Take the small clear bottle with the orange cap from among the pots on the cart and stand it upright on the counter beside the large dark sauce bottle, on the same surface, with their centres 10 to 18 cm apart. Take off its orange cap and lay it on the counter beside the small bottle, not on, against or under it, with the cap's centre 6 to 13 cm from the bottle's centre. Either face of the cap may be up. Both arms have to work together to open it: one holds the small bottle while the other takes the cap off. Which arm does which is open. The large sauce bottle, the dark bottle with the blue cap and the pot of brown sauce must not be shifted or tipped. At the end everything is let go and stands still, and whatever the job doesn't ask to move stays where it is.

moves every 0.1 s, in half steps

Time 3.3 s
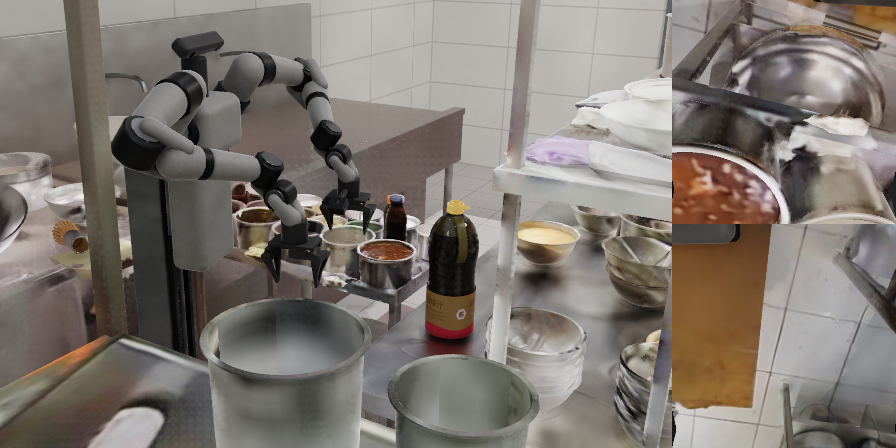C521 R480678633503600499594497466089e410592600 L509681722499600502405498532089e478591789

L503496509497496499500
L504492518494494500500
L514484544487486499500
L523476562480480497500
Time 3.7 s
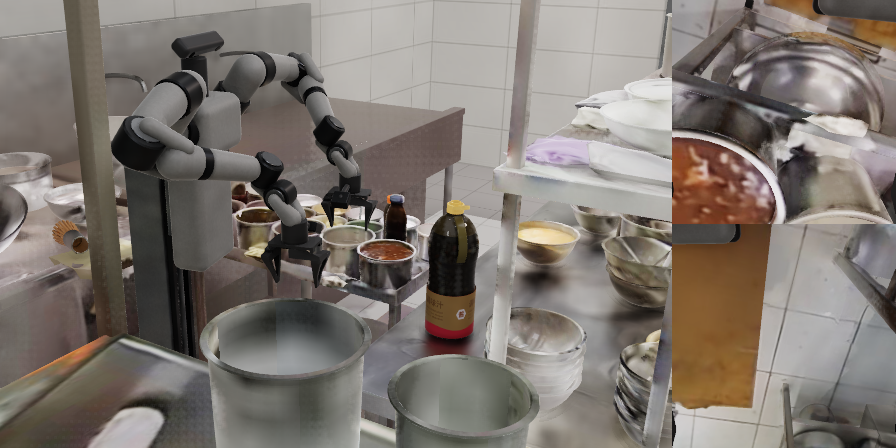C521 R480678633503600499594497466089e410592600 L510680725499600497404500528089e474589792

L530472593475472496500e407416532
L536468608471468496500e401416522
L547462621471462491500
L551460615469464490500
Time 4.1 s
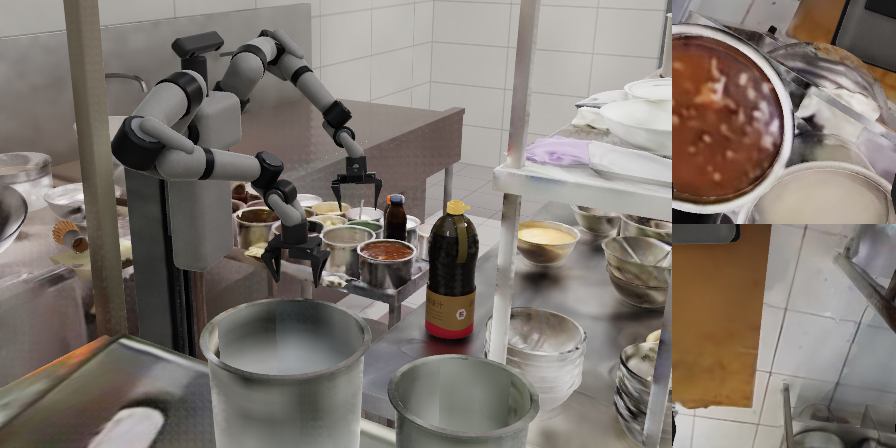C521 R480678633503600499594497466089e410592600 L518673746506596473400507503089e455573797

L540472615468464495500
L538480620469464497500
L535488617467464497491
L532492614467464497491
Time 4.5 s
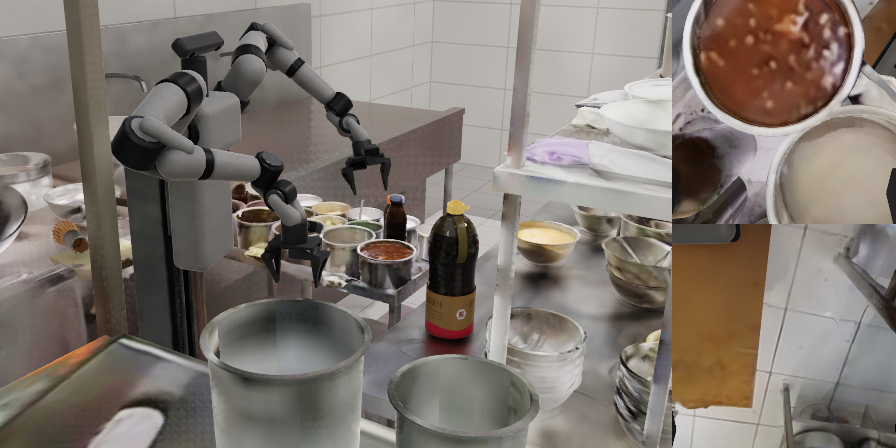C521 R480678633503600499594497466089e410592600 L527668770520587454403509476082e449569797

L529498613467466497487
L529502609467468497493
L525506591472472500492
L518510566475480501500
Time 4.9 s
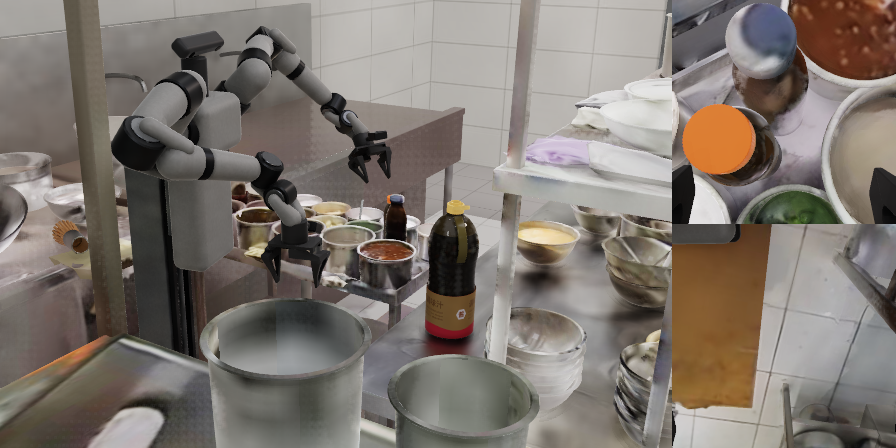C521 R480678633503600499594497466089e410592600 L534667792535575444412505452070e453572797

L511510534481488501500
L505510524490492502500
L501506502494500502500
L500502496
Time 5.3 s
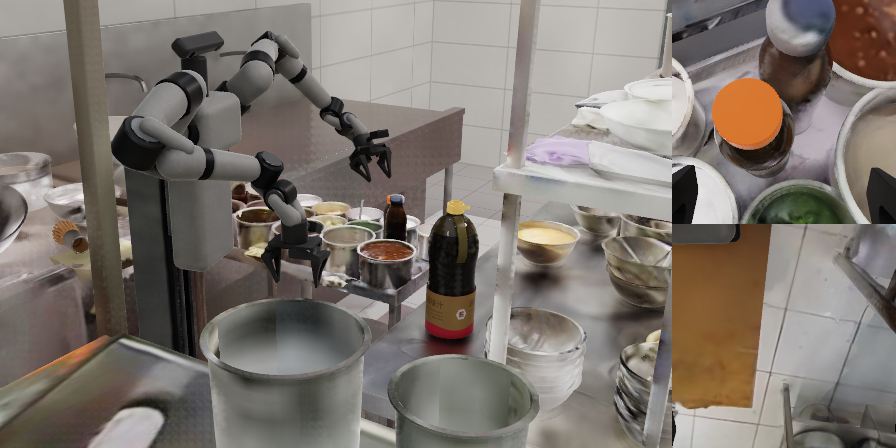C521 R480678633503600499594497466089e410592600 L535668797538572441415501447069e456575797

L500500494
L500500494
L500500494
L500500494
L500500496
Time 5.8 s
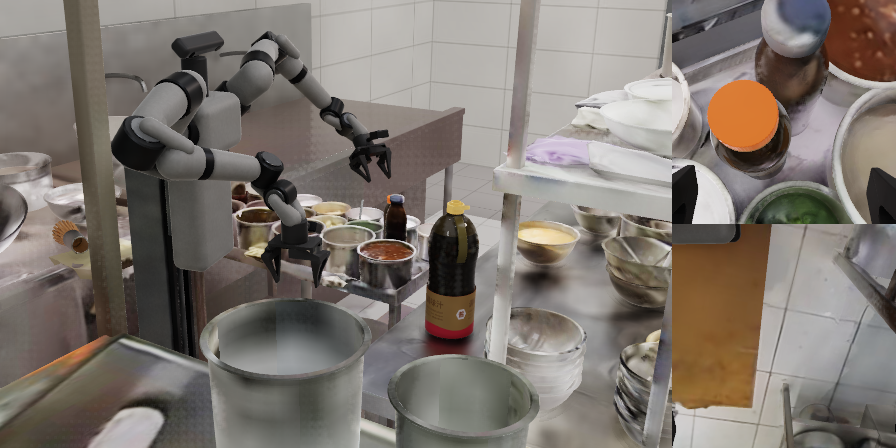C521 R480678633503600499594497466089e410592600 L534668797537571441415501448069e456575797

hold
hold
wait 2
L512512498
L524522495
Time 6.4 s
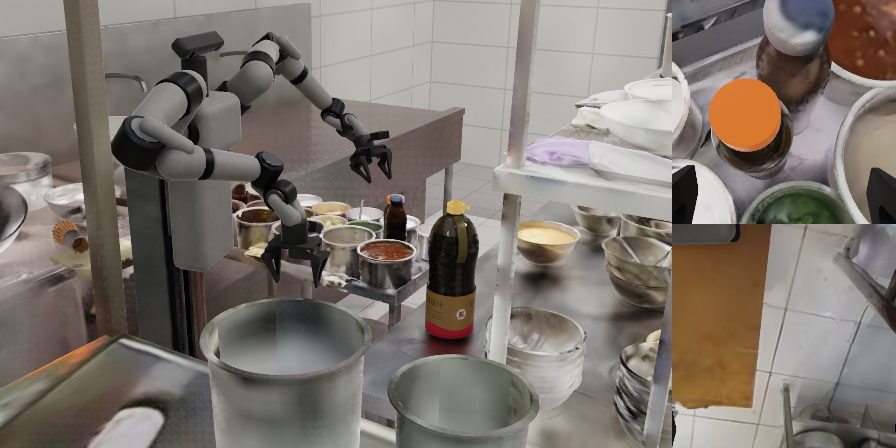C521 R480678633503600499594497466089e410592600 L536670797536572440414501448069e458577797

L539538485
L546548481
L537546478
L526540478
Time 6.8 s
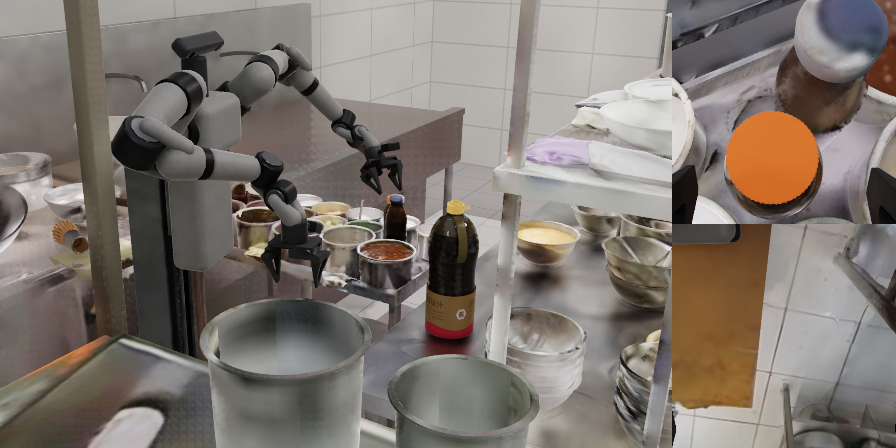C521 R480678633503600499594497466089e410592600 L543678793536571439414500449069e464584797

L521532482
L519526482
L509518490500498500462
L504506499500498500462
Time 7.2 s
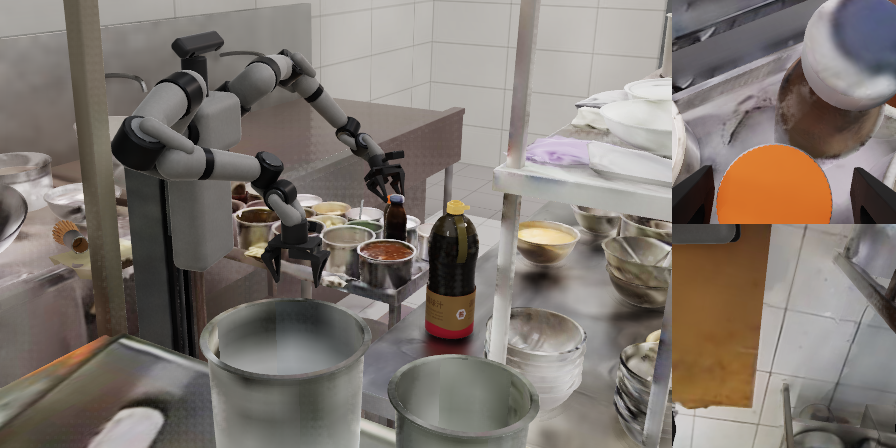C521 R480678633503600499594497466089e410592600 L545682789536570439414499449048e467587797

L502500506502498499475
L503498503502500499490
L503498503502498499490
L503496503502498499490
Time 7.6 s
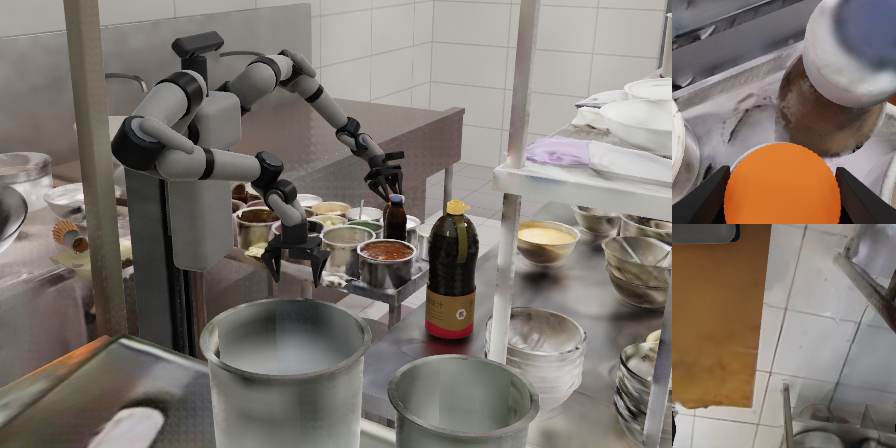C521 R480678633503600499594497466089e410592600 L545682789536571439414499449041e467588797

hold
hold
hold
hold
L501486502
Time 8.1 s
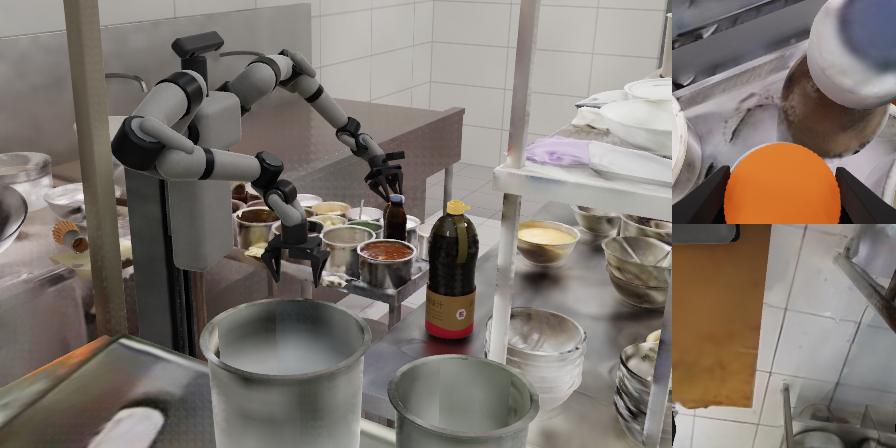C521 R480678633503600499594497466089e410592600 L546682789536571439415499448041e467587797

L501474502
L501438504
L503410508
Re507480506 L503388509
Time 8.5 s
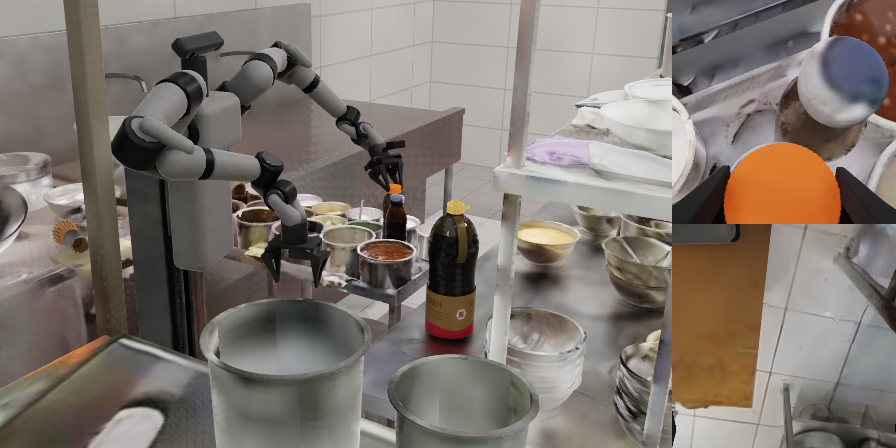C521 R480679633502600499594497465089e410592600 L545672790535572440415499448041e462581797

Re509476507 L502382512
R512496498500502496500 L505380509
R519494506504502492500 L513378506
R516506513507508491500 L551404505499508496490
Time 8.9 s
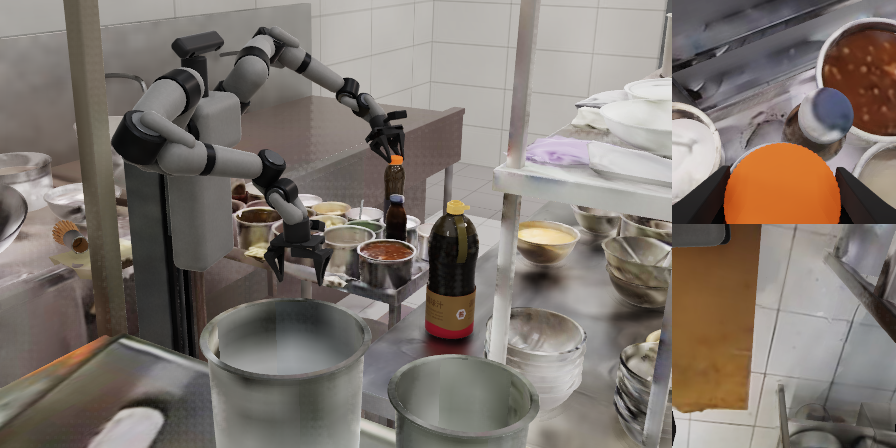C521 R483677633506600499593494463089e411590601 L547651792535572440414499448041e456573797

R522512520512514487500 L585430500499516496490
R536510523516520479500e510512498 L612468480497522497490
R542512527519522476500e510514498 L613498454495528504490
R548510525520524473500 L577516410496526506490
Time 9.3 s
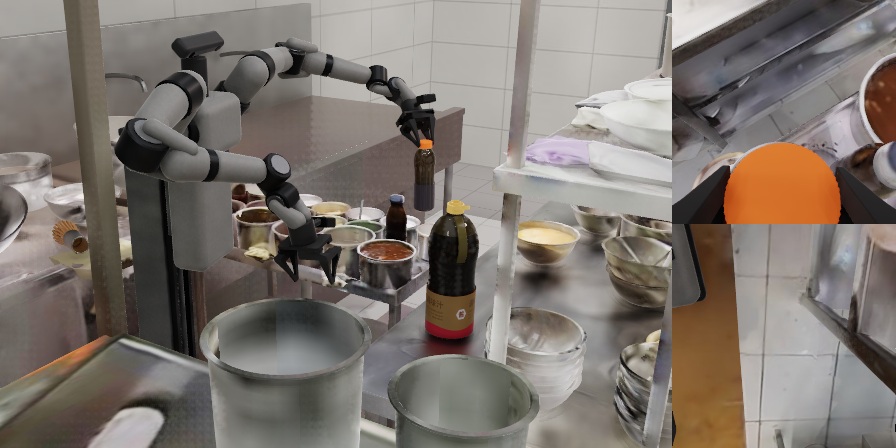C521 R491678637524597508585483450089e412594600 L568643789528572436408501461041e470581795

R552510526520524473500 L542518376495522504490
R546516528521524475500 L516504358496522501490
R545518530523524476500 L511488368499518496490
R548514527523526475500e516530503 L505486368499518496490
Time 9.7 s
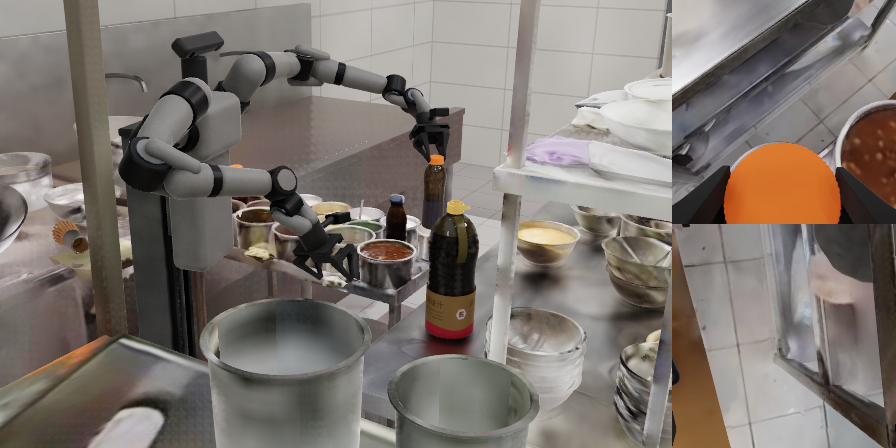C521 R502678641542589514574475437089e413602599 L571646766517571432404498473041e475585792

R548514527521526475500e518530504 L502492367497518499490
R550510526518524474500 L501496363497520499490
R553506527520524473500 L497498360497520499490
R550512526523526475500 L498496362497518499490
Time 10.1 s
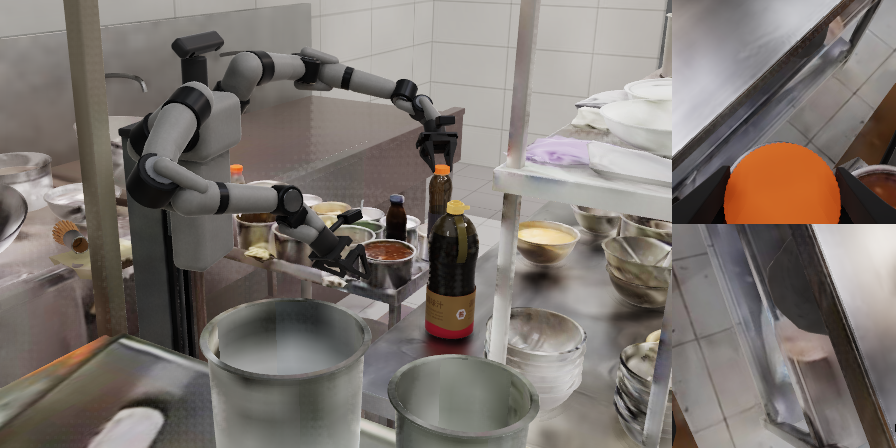C521 R514679646565574517554471421089e416612600 L571646737509571430401497485041e481587787

R550514526523526475500 L500494361498518501490
R549514529521526475500 L500492361497520499490
R549512529521526475500 L500490357497520497490
R551512528523524475500 L503488358495520498490
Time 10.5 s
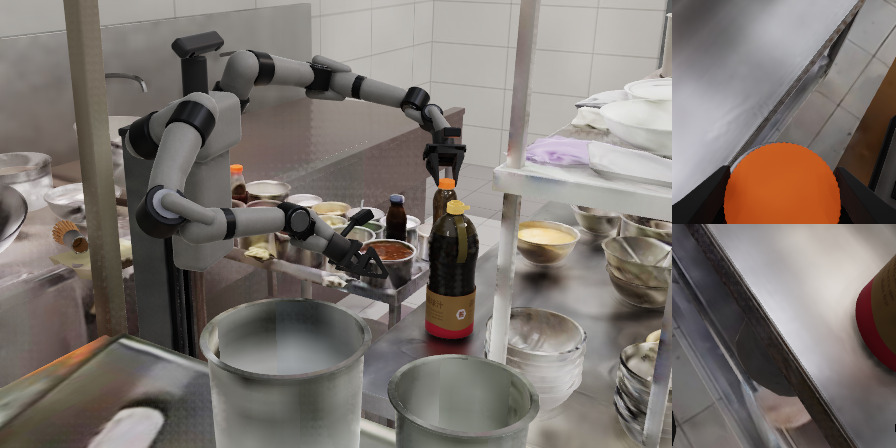C521 R527678648582556512533471410089e417630605 L571648711500571429400497497041e489592779

R543520535525524476500 L503488358496518500490
R537528548527522480500e485644593 L500490361497518499490
R545516547527522475500 L494490357497520499490
R553510544526522473500 L496486356496520500490
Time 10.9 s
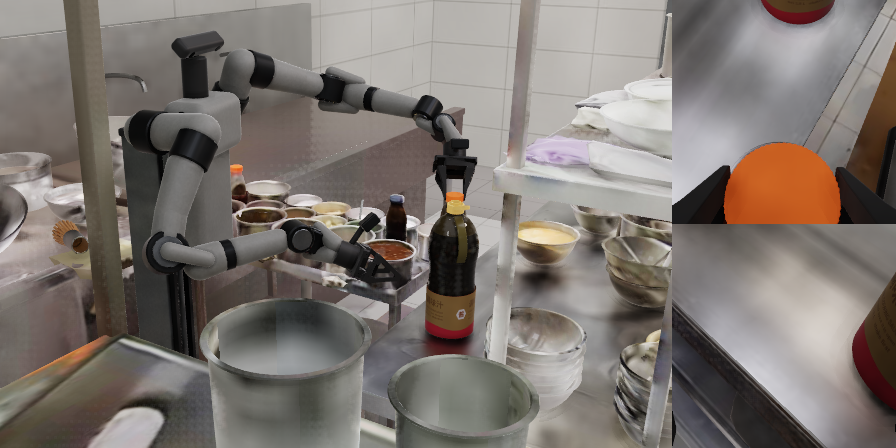C521 R536681653592538505513480403089e415656621 L572648685493571430400497508041e497597764

R555510539524524474500e516584611 L495486355496520501490
R554506537524524474500e520572616 L494488368496520501490
R555502544524520474500 L489492378496520501490
R546502538520516478500 L490502414496514501490
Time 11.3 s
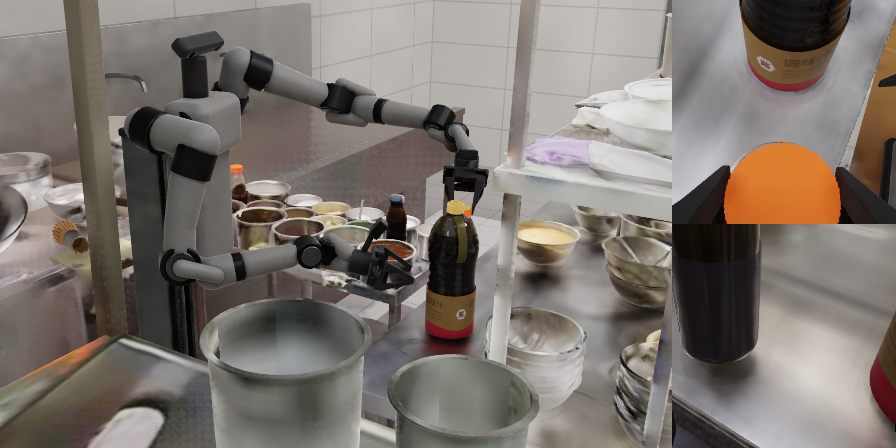C521 R546683657598521493495492400089e417669641 L572649663485571431402497518041e502600745

R540498532517512483500e525524580 L491510441496510500490
R526494524513508489500e516518567 L493516469496506501490
R519496527511502494500 L498526490
R512494526507498495500 L497516497
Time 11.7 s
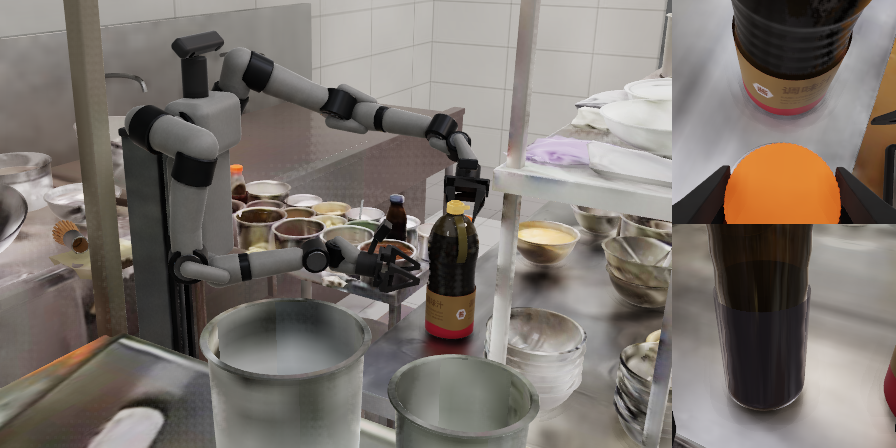C521 R549683658598515488488497401089e419672651 L571652657483570430402497521041e503602738

R510494520505498496500e507502512 L498506501
R507492519e506502511 L498504501
R506494523506496498500 L498504501
R508490523504496499500 L498504501
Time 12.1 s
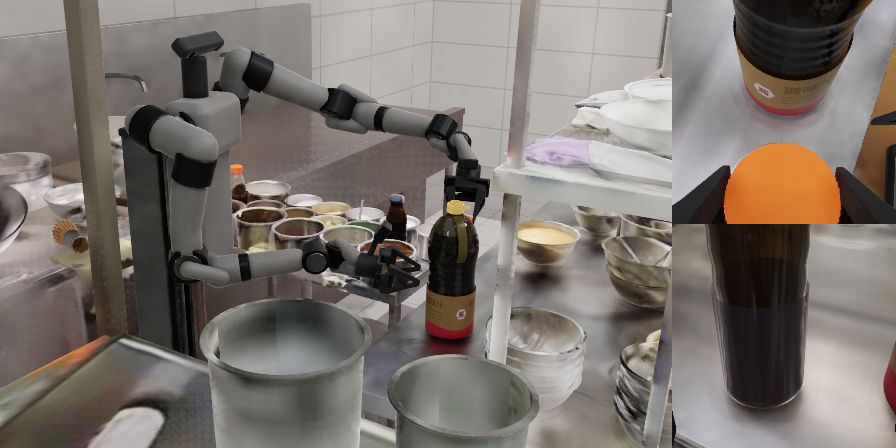C521 R549684658598514487487498401089e419673653 L572652657483569430402497521041e503602738

R510488520 L498504501
R507490514
R505494509
R501500504
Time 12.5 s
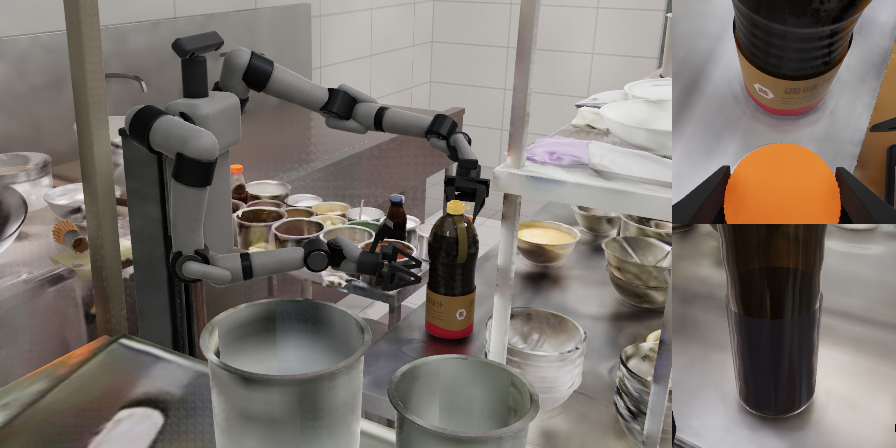C521 R550683660598514489489499401089e420673653 L572652657483569430402497521041e503602738

hold
hold
hold
R517502500
R534504500
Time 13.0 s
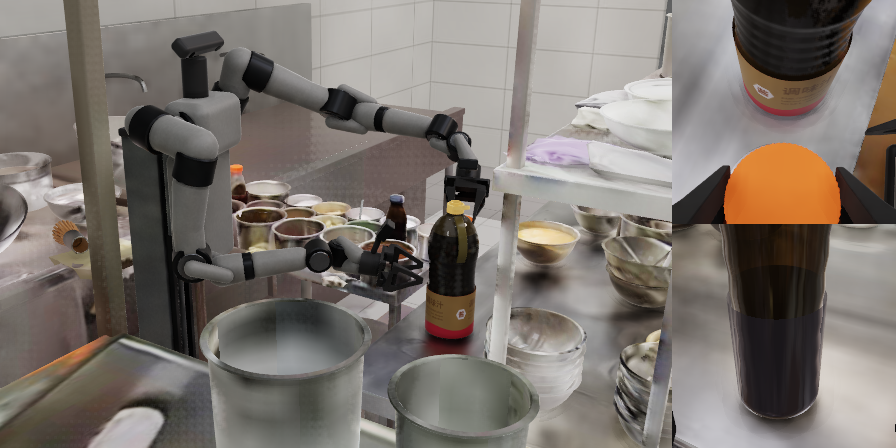C521 R552684660598514489489499401089e422672654 L572652657483569430402497521041e503602738

R561504499e552494543
R580502496e569488553
R582502497502500499495
R575500500502498499495
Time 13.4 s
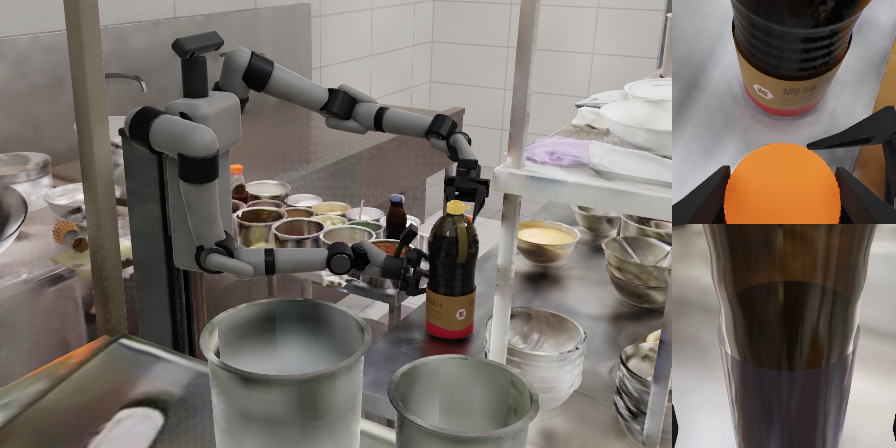C521 R566686660598515488488500401085e434670661 L572652657483569430402497521041e503603738

R560496495501498497493e556478530
R548496493e544480533
R525500504502498499464
R507506506500498500466
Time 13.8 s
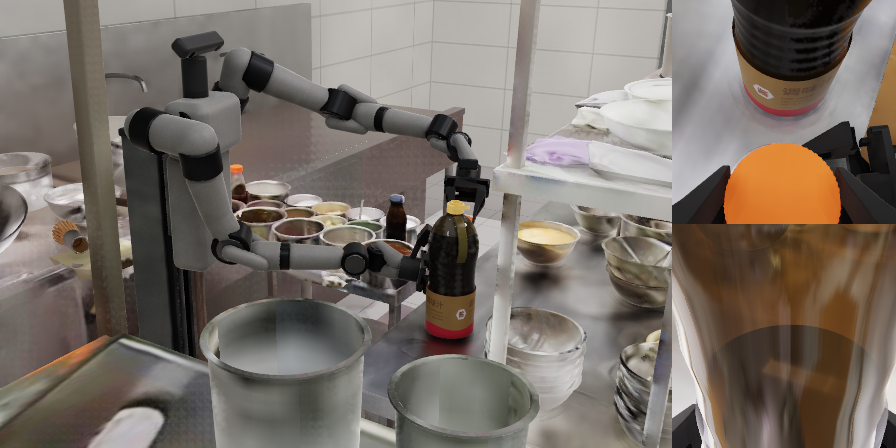C521 R574686659598514488488500401066e442666665 L572652657483569430402497521041e503603738

R500500500498498501480
R500500500498498501489
R500500500498500501489
R499502498498500501489
hold
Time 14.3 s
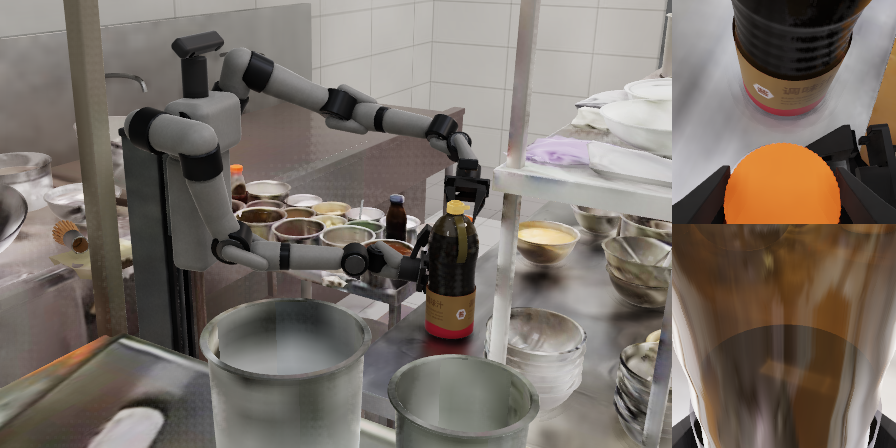C521 R574686659598514488488500401058e442666665 L572652657482569430402497521041e503603738

hold
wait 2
L499500498500490500490
L501498497499478498490
L499500496499462498490
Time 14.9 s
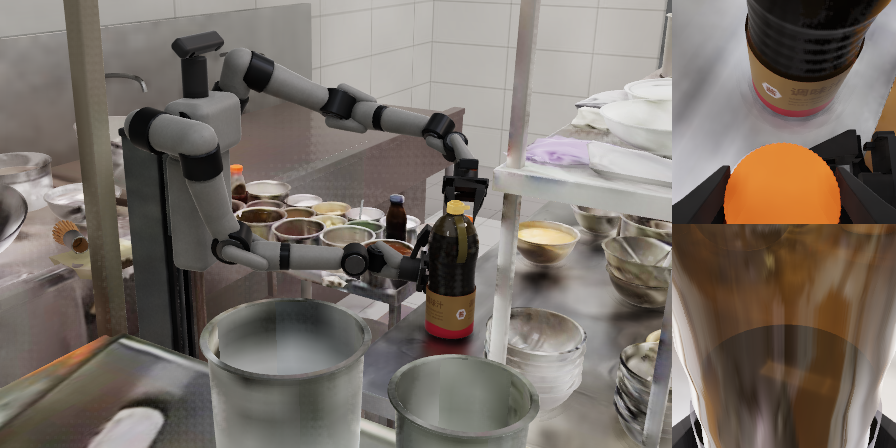C521 R574686659598514488488499401058e442666665 L572652657491569428401497510041e503603742

L503500503502452499490
L503500503502448499490
L503500501502448499490
L500500500500448500490
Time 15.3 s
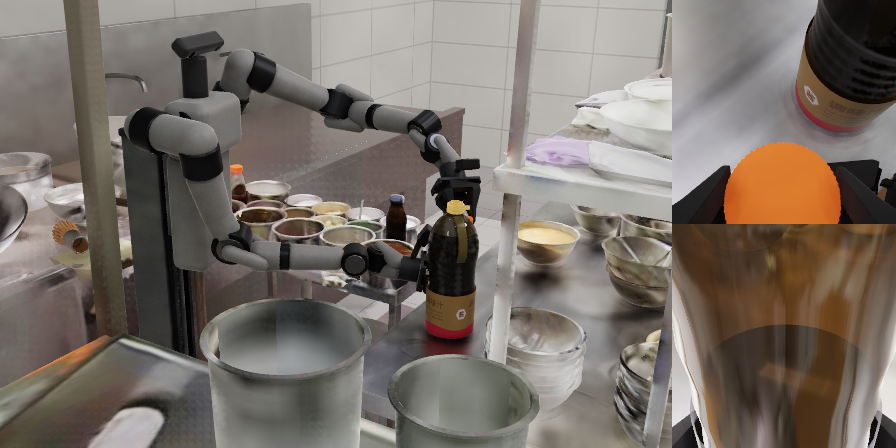C521 R574686659598514488488499401058e442666665 L573652657514570430403497478041e502604749

L501500502500448500490
L498502501500448500490
L498500501500448500490
L499500503501448502490
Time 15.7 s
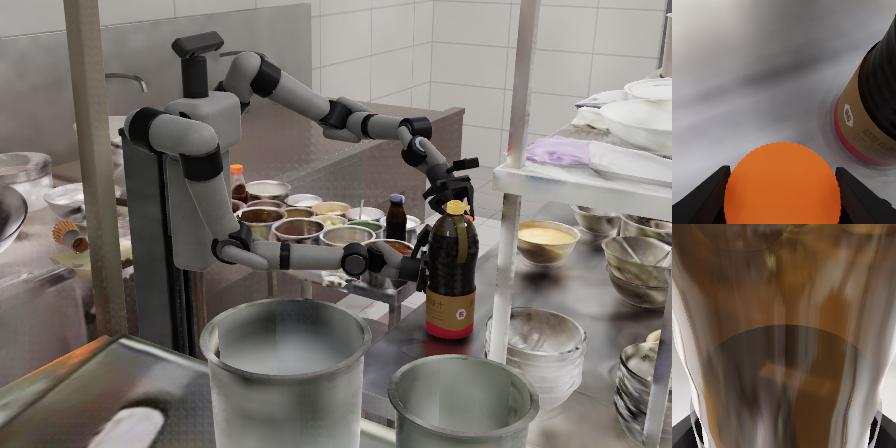C521 R574686659598514488488499401058e442666665 L574652658543569442421498439041e502613749

L496500500501470502490
L492500496500492500490
L494496496
L494498496
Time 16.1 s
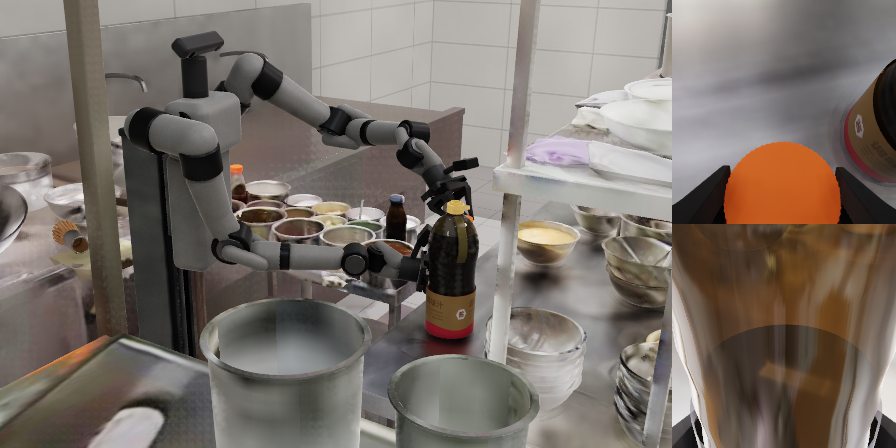C521 R574686659598514488488499401058e442666665 L574652658548569446427498432041e501616747

L494496496
L494498496
L494498496
L497498497
L497496497
L497498497
hold
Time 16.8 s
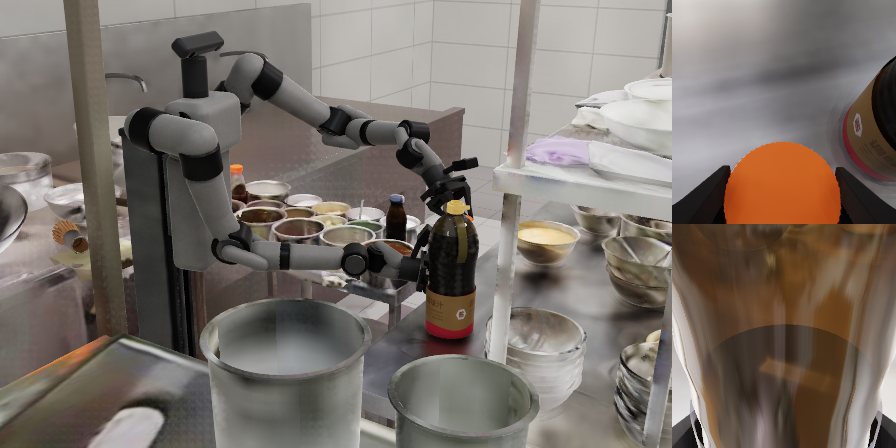C521 R574686659598514488488499401058e442666665 L573652658548569446427498432041e501616747

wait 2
R500500500500506500490
R500500500500514500490
R502498499502526499490 L500498500
R500500500502532499490e522486564
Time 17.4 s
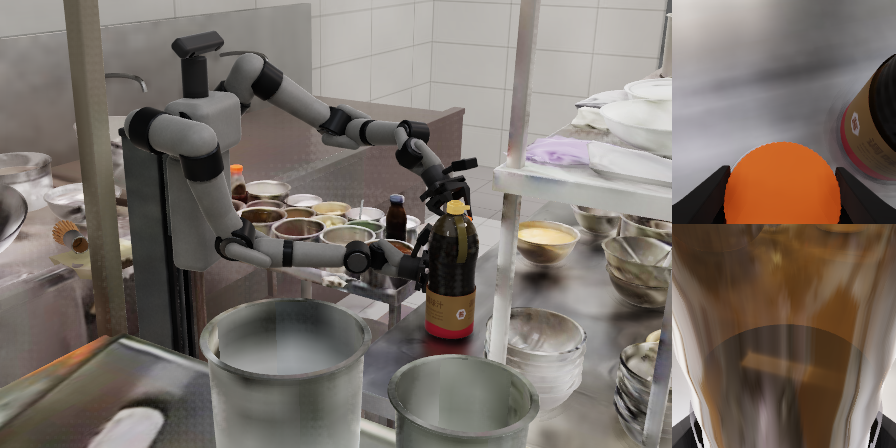C521 R574686658597514479479499402058e444665668 L573652657548569446426498432041e501616747

R501500502502534499490e526480571 L503498501
R500498504504534499490
R500498506504526499490 L503498503
R500498506502520499490
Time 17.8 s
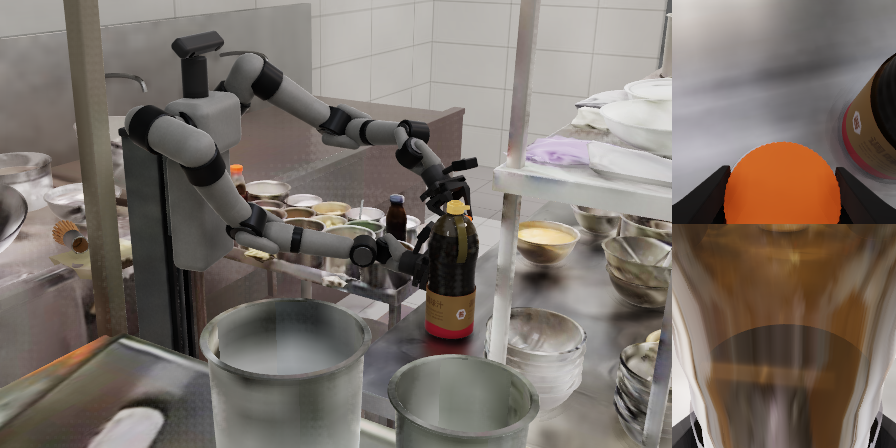C521 R574686658589513457457498410058e449660682 L573652658548569446426498432041e501616748

R502498506502510499490 L503486501
R503498508 L502474499
L500464500
L502456499
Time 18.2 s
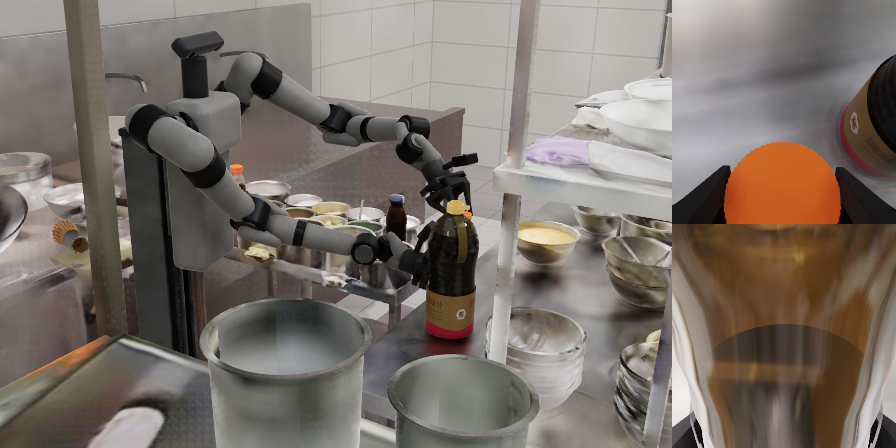C521 R574686658588514455454499411058e451658686 L573649658547570446426498432041e502615747

L502468499
L504482500
L503492501
L503494501
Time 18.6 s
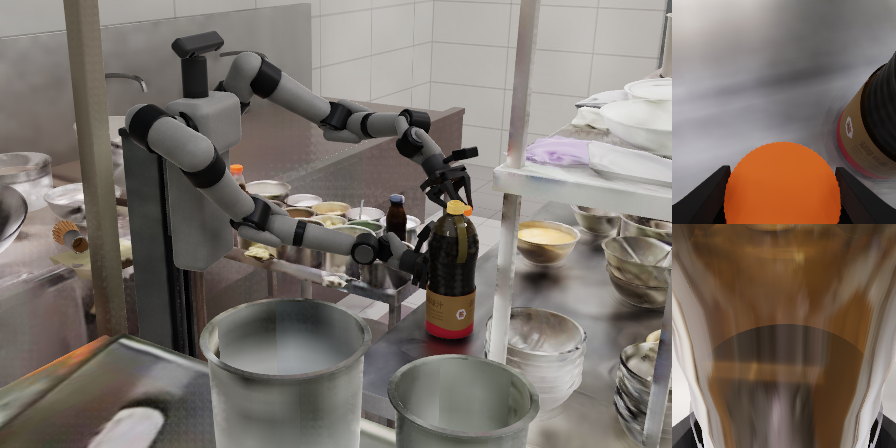C521 R574686658588514455454499411058e451658686 L573646658547570446426498433041e502613747

L503494501
L503494503
L503496501
hold
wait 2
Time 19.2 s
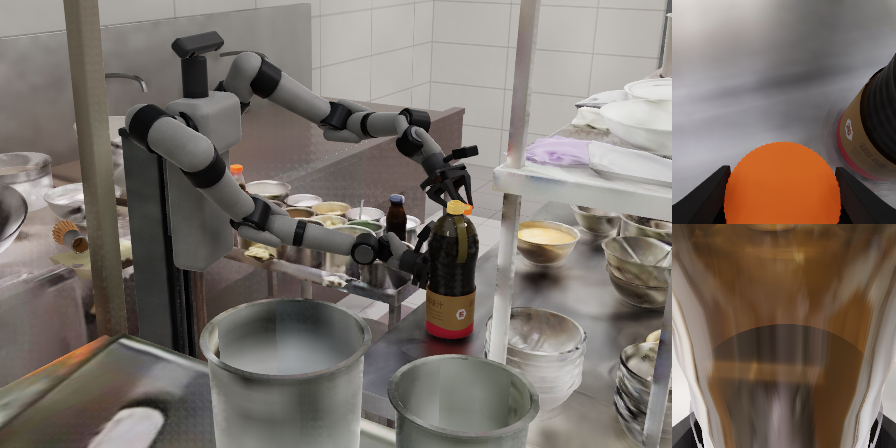C521 R574686658588514455454499411058e451658686 L573645658548569446426498432041e502613748

R500500500500500500533 L509498514501506502490
R500500500500500500533 L515498524501510502490
R500500500500488500524 L533496554502520499490
R501500502500474500505 L546498577504526499490
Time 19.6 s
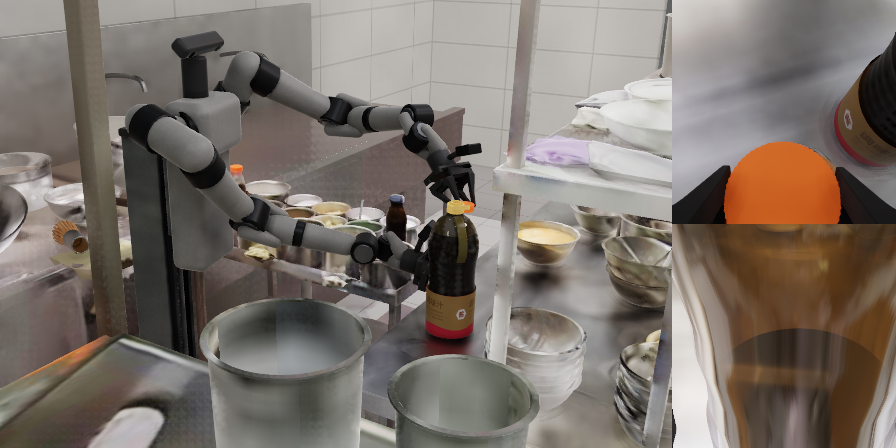C521 R575685659591513460460500408088e450659686 L576645663540570440419496442041e502609751

R497500497500462500500 L559510602506538498490
R493514498499454503500 L561520608504546499490
R491514499499460503500e464534449 L548560591504534500490
R494508500499470503500e476524447 L532594565504516500490
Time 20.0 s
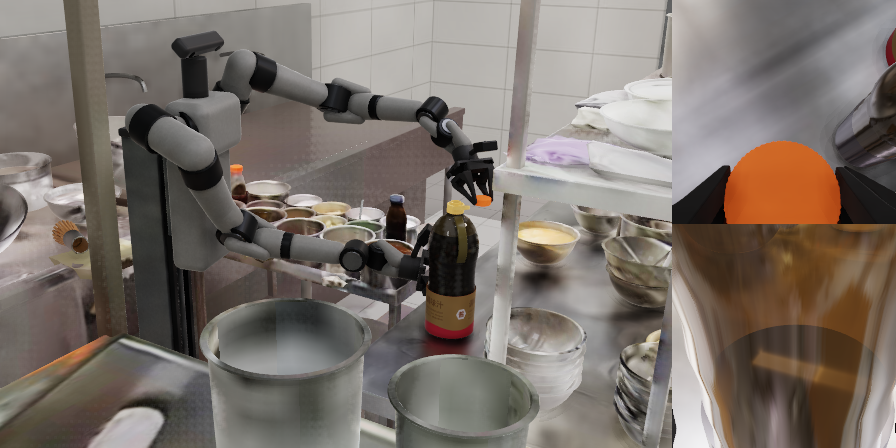C521 R574687660598514486486501401088e443665681 L589650683527570434408500461041e500604757

R499500496496484501500 L502628518503508503490
R503492497496494500500 L483644489501506504490
R504490499 L481644484
R502492499 L488638490
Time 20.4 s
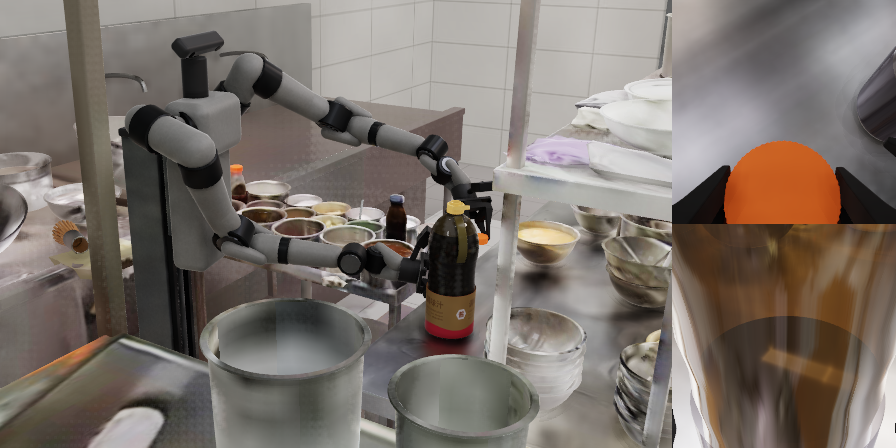C521 R574687659599514490490500400088e442666677 L587676683524571434407499464041e500615754

R502494499 L490620491
R502494499 L491602488
R502496499 L493568488
R501496497 L496546489
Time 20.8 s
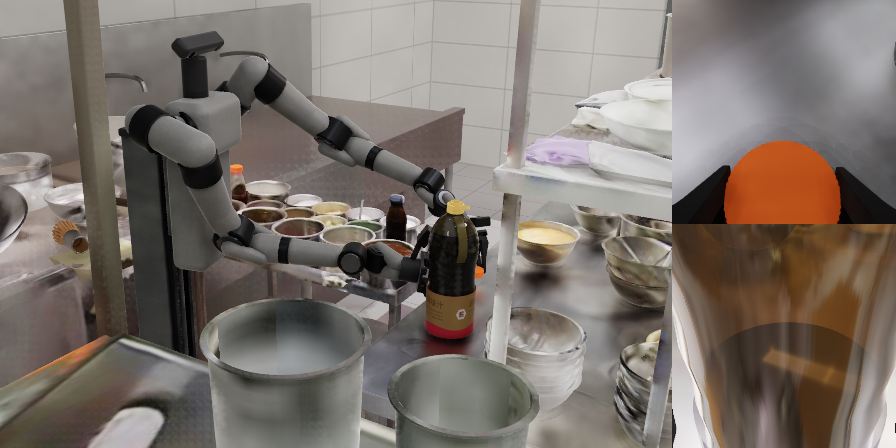C521 R574686659599514491491500400088e442666677 L587695682525572435407499463041e500623747

Re499502485 L497532491
Re499502485 L495530493
L493520492
R497506497 L492512495
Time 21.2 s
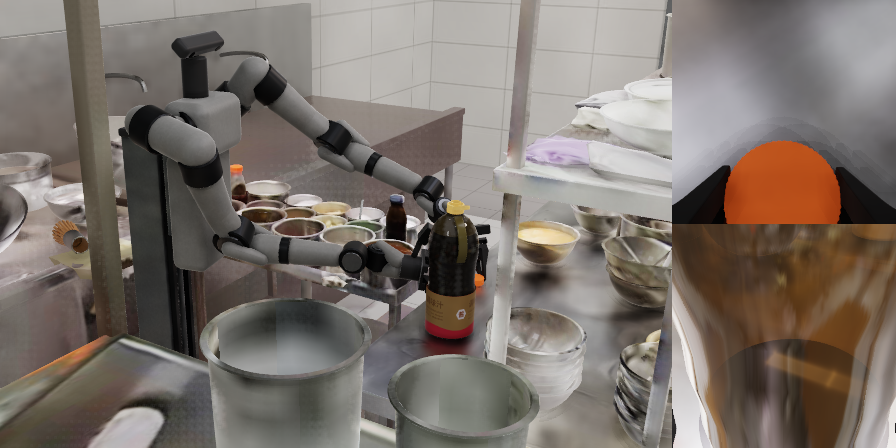C521 R575685659599513492492500400088e442666676 L587699682525571434407499464041e500625744

R497506499 L497502497
R497506499
hold
L497500497
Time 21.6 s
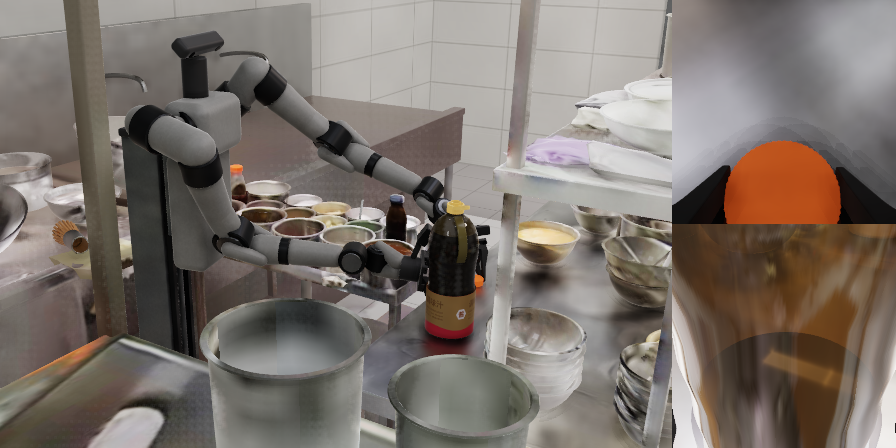C521 R574685659599513491491499400088e442666675 L586699682524571434407499464041e500626744

hold
hold
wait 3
R490494502495496504500 L500500500500500500522
R481492501488492507500 L500498500500500500522
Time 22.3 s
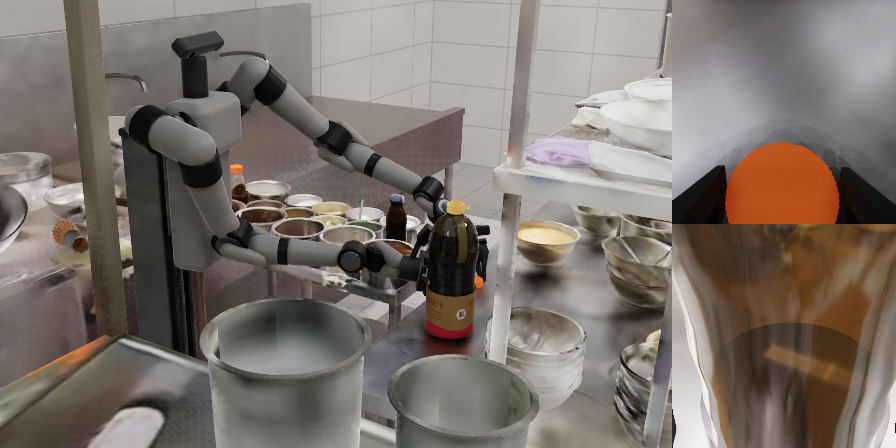C521 R573685659598515492492497400088e440667674 L586699681524571434407498464052e499625745

R462478495476486509500 L498486505500500500517
R444482499466478517500 L496476512
R434482499461476521500 L494450525
R433484497461476521500 L500432545
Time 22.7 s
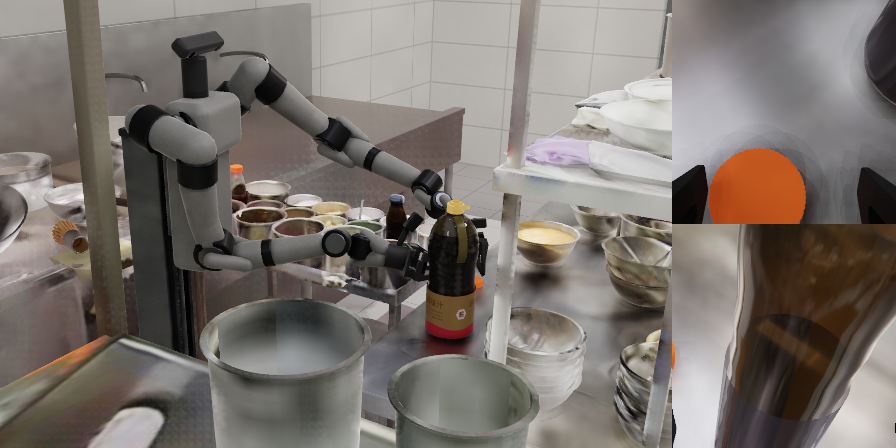C521 R563680659597526501508475404088e430672666 L583693682522570432406497467061e499623751

R437482498463476520500 L499416549
R441480496462476518500 L499414549
R460476496470482511500 L498434541
R473482497479488508500 L500452534
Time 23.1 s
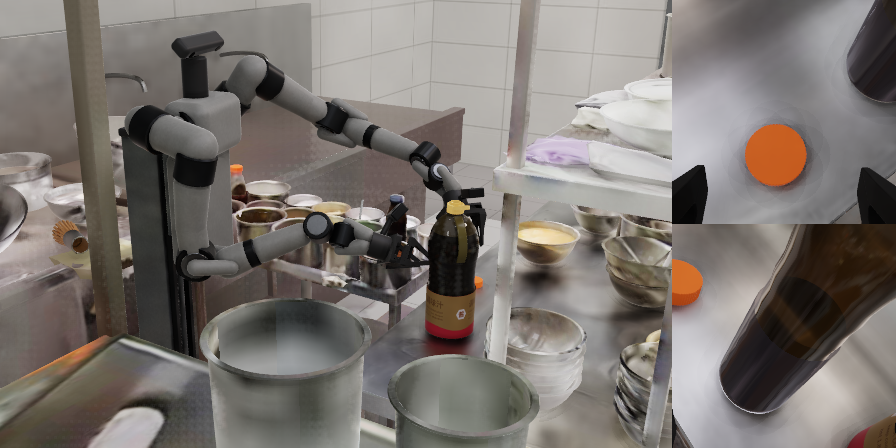C521 R553677659593536506523457413088e423672655 L583678688523570433406498466061e498616762

R487492500491494505500 L499480520
R496494500e498496482 L497498510
R500494500e502496489 L498506505
R500494500 L499504503
